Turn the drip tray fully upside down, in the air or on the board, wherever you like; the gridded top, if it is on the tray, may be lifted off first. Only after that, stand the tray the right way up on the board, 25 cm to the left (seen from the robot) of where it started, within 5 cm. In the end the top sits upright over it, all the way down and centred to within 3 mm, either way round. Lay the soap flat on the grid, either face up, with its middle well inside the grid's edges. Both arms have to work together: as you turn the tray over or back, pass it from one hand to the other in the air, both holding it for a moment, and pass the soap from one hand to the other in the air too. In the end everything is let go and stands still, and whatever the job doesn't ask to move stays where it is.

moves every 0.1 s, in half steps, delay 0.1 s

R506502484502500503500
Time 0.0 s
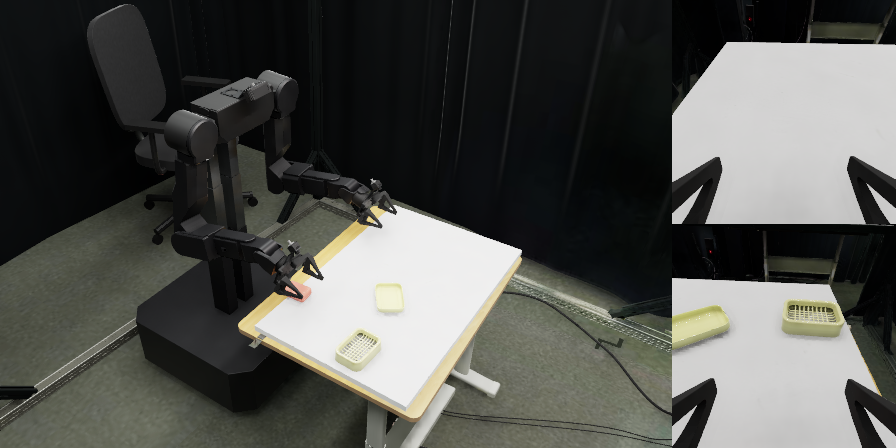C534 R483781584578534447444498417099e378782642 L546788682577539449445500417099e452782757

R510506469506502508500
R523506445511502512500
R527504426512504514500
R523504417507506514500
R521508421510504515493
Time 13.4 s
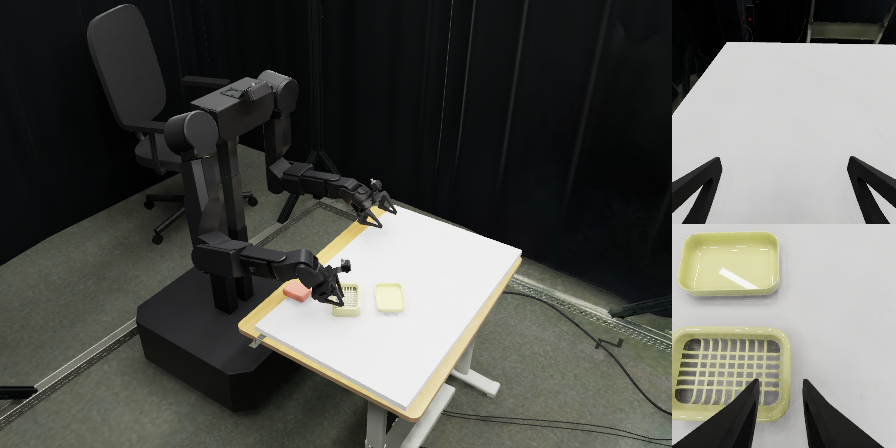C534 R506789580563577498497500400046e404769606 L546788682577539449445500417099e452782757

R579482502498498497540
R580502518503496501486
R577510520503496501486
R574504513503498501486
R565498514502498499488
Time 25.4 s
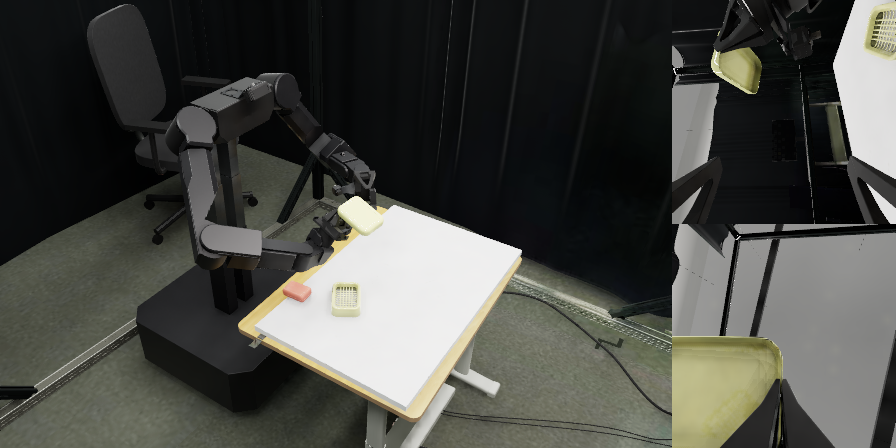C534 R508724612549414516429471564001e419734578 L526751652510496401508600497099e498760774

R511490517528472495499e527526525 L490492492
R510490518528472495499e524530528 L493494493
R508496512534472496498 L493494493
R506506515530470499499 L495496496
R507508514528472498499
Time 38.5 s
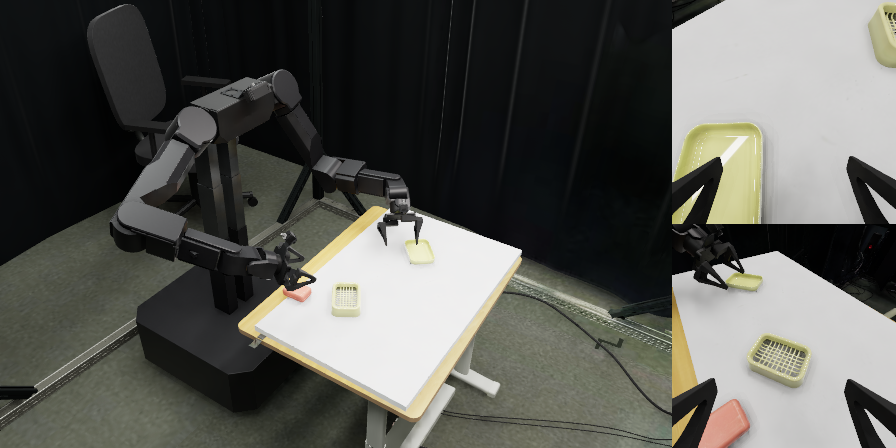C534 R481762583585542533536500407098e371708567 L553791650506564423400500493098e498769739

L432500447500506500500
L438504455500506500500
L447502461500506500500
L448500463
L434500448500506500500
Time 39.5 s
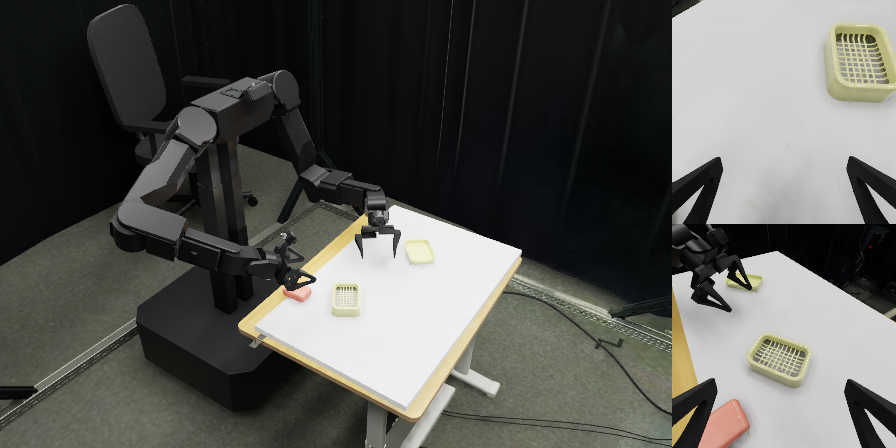C534 R481762583585542533536500407098e371708567 L530791629502565424400501498098e488774728

L446498464
L449502464502502499500
L426500448498506501500
L441498460498506501500e488502486
L453498469e497500495
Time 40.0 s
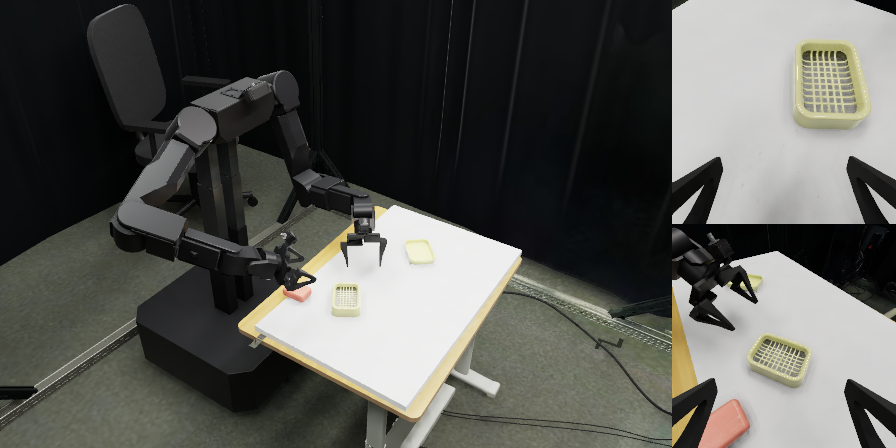C534 R481762583585542533536500407098e371708567 L518791618499565424400500501098e483776721

L460500474502504499500
L464500476
L468500478
L463498474498504501500e501498494
L469500483e508496502
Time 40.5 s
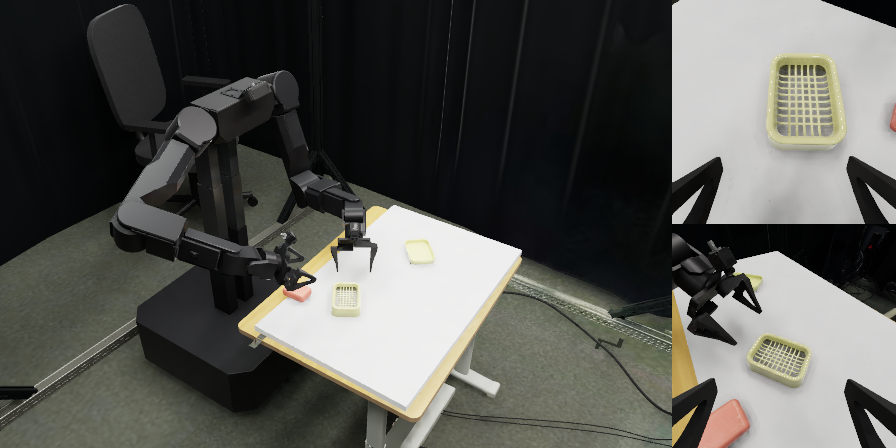C534 R481762583585542533536500407098e371708567 L513791614499566425400500501098e482776719

L480502492
L492500496
L491498494
L488500493501502497500e514496503
L487500492e518494505
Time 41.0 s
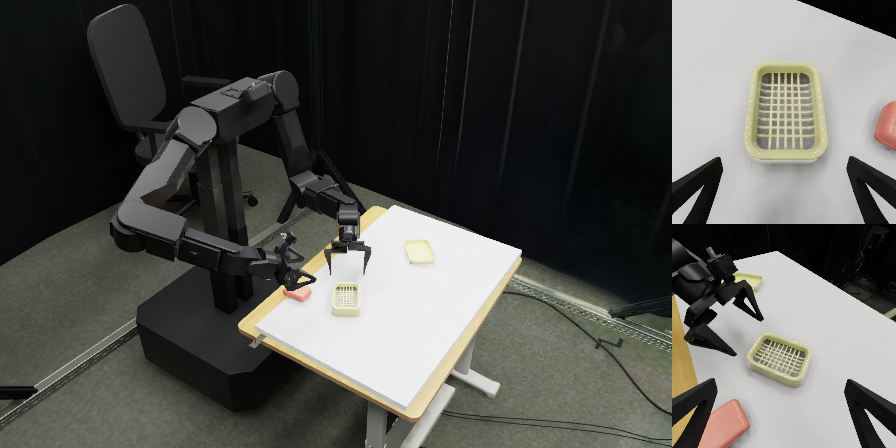C534 R481762583585542533536500407098e371708567 L507791610498566425400499502098e482775718

L487498492
L511496502
L515492504
L513494505
L513494505
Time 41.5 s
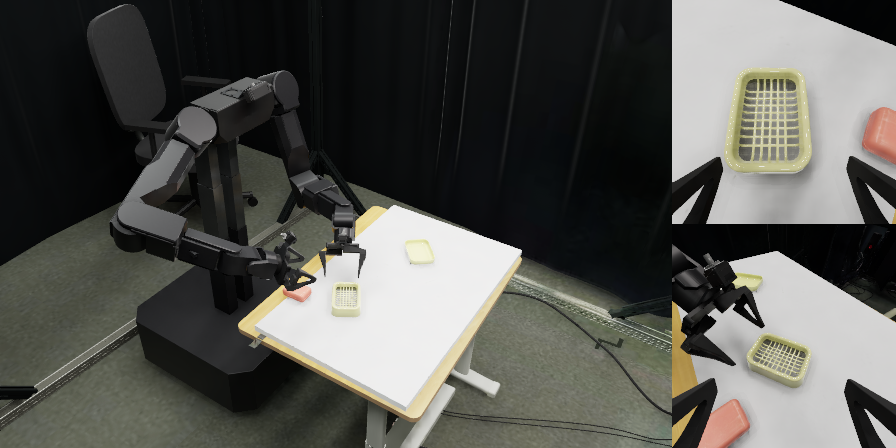C534 R481762583585542533536500407098e371708567 L504791609496566425400499504098e483775717

L513496505
L511496502
L506496501
hold
hold
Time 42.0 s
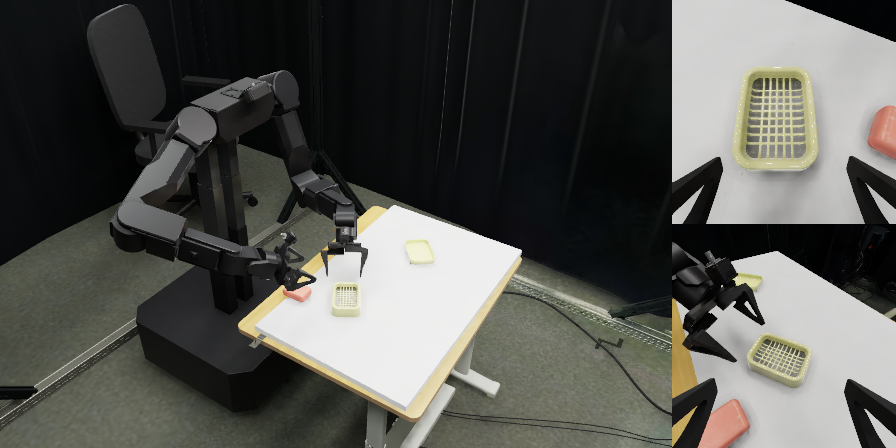C534 R481762583585542533536500407098e371708567 L506791609497566425400500504098e484775718

hold
L504508502
L505516504
L509536506
L509552506
L505558497505500504500e519492504
L501550487e522488493
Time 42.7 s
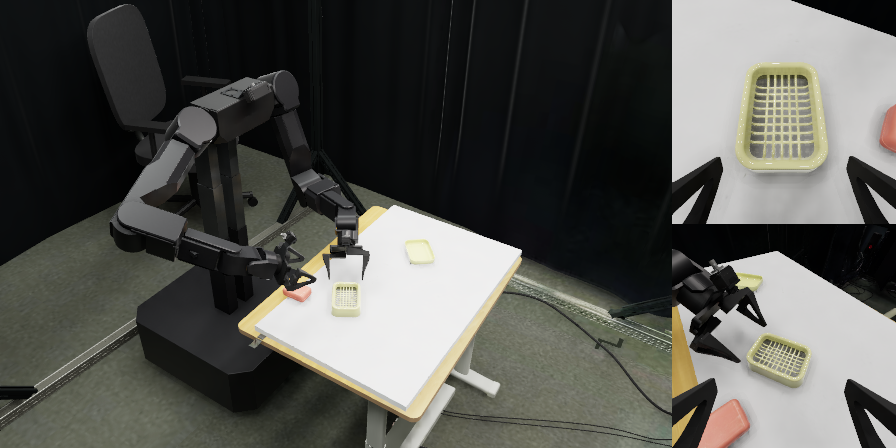C534 R481762583585542533536500407098e371708567 L507795609498564423400501504098e485774719

L501530473
L502516464
L497508456
L488504450
R499504503501504504500 L479500454
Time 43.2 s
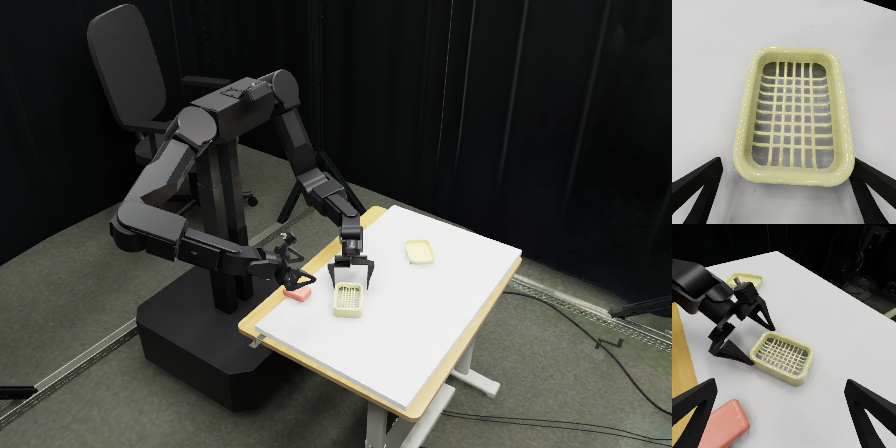C534 R481762583585542533536500407098e371708567 L511800603499566425400501503098e490771715

R499508506501508509500 L481502465e513484472
R496514519502512518500 L486508483501500502493e514488488
R495520535504514524500 L488510493503504501493
R495524547505516525493 L493510500501500502486
R495526547506518527493 L498510504501500502486
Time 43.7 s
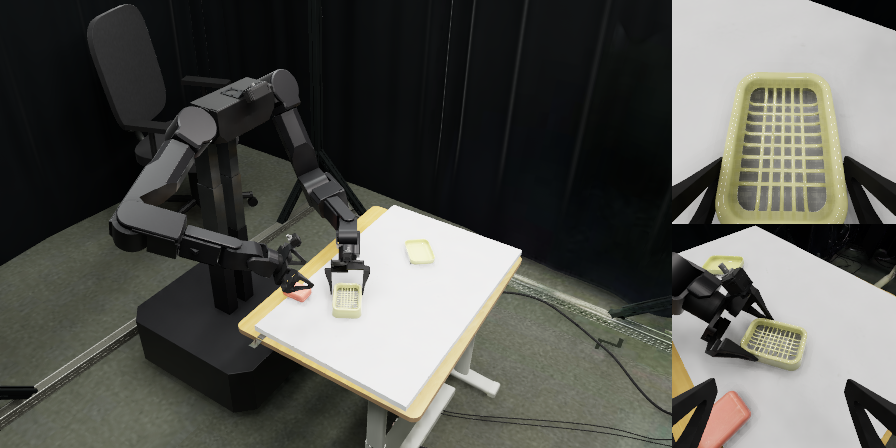C534 R480767581580557518518505402096e371709567 L508800598497565424400501504087e492768710

R497526556507516529489 L497510502501500502486
R498528557507516529494 L497510502503500501486
R505526564509514528500 L497504502503500501493e512494504
R508526569511514527500 L497496502501500502493e513494505
R509522564510514525500 L503478508502502499493
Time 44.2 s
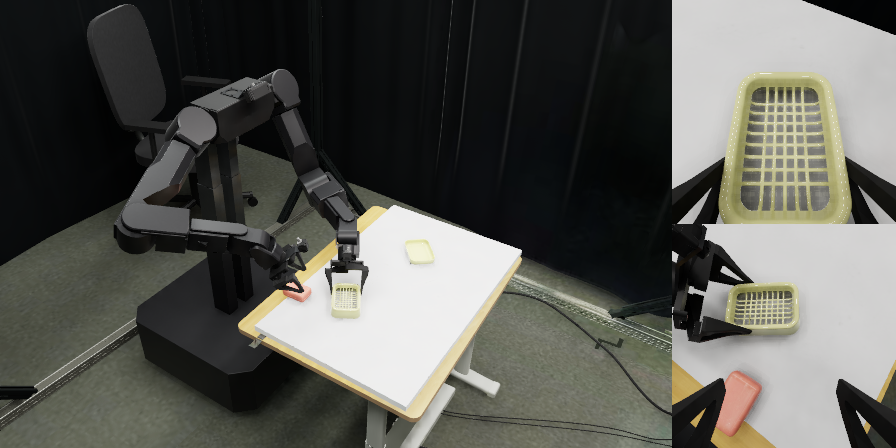C534 R476775585562579502491510401085e376711567 L507799598497565424400500504086e493768711

R510518558508514526500 L505460511
R513516554507514524500 L517454529497498499490
R515518555507514524500 L528456549496496498490
R514510546506506513500e545532506 L528478544
R516506542504504509500e539528507 L519500553498496501490
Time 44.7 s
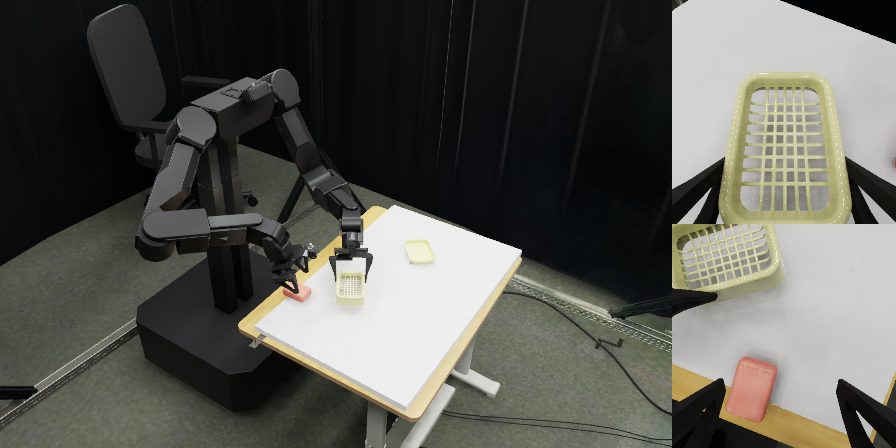C534 R476781592541591497472510404085e387717567 L513790605500565424400502502086e496768717

R506510530503510515500 L512508560
R511516541506508515500 L526506574499494503490
R514510534503502508500 L527508557501494502490
R515506526501504509500 L516504549499496503490e503504547
R509512523502512513500 L515500555
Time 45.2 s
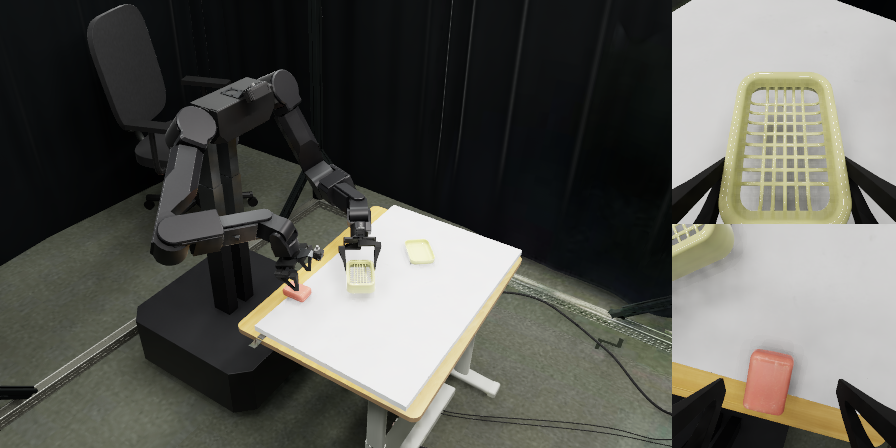C534 R474784595527596495460507408085e395721568 L518790617500565424400500500086e497769729

R516514530503510515500 L527506576503496501490
R515510529502504511500 L520512559503494501490
R515508519500506507500 L515508550
R510510518501510512500 L515502555498498504490
R511514527502508513500 L532504575499494503490
